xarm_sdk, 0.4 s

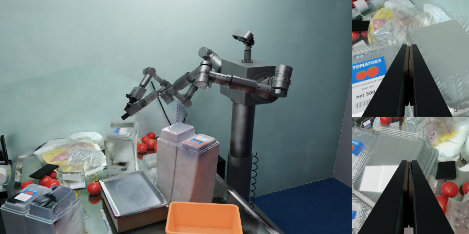R 610 -307 314, 65 27 -71, 10 -96 -28, 0. L 651 -180 309, 66 -43 -62, -59 -81 -6, 0. Camera 976 1617 969, -32 -88 -34, -94 34 0
right.set_servo_cartesian([609.6, -307.0, 314.1, -158.9, -40.3, -8.1])
right.set_gripper_position(0)
left.set_servo_cartesian([651.5, -180.1, 309.1, -174.1, -51.2, -40.5])
left.set_gripper_position(0)

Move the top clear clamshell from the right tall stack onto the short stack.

right.set_servo_cartesian([617.2, -302.8, 290.2, -158.7, -40.2, -7.9])
left.set_servo_cartesian([653.9, -189.9, 284.6, -174.0, -51.1, -40.6])
